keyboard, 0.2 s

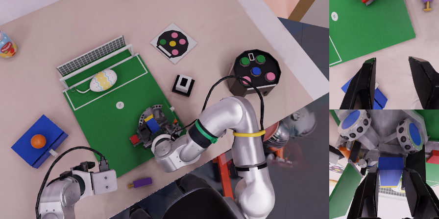R -21 836 210, -19 81 56, -84 17 -52, 27. L -182 759 85, 16 91 38, 14 36 -92, 37. Camera 915, 0 95 32, 100 0 0

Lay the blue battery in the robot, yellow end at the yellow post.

R> f3 x27 L> z2
